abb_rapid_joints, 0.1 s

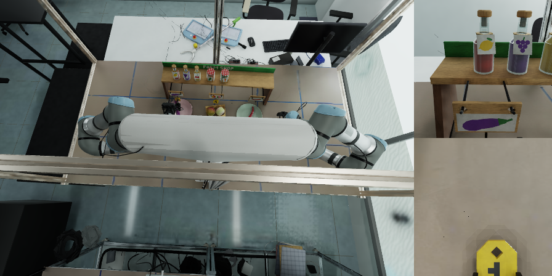R joints 37 -109 107 -50 115 57, 308 -548 33, 0 0 -100, 8 -100 0, 43. L joints -13 -85 -123 -123 -34 -73, 447 321 247, 92 -3 -39, -3 -100 1, 62. Camera -233 23 1540, 29 2 -96, 4 -100 -1
T_ROB_R: MoveAbsJ [37.2,-108.5,107.2,-50.2,114.7,57.5], vmax, fine, tool0;
T_ROB_R: g_MoveTo 43.1;
T_ROB_L: MoveAbsJ [-12.7,-85.3,-122.7,-123.5,-33.7,-73.2], vmax, fine, tool0;
T_ROB_L: g_MoveTo 61.7;

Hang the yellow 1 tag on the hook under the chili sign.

T_ROB_R: MoveAbsJ [37.2,-108.6,107.5,-50.5,114.5,57.4], vmax, fine, tool0;
T_ROB_R: g_MoveTo 33.4;
T_ROB_L: g_MoveTo 61.8;
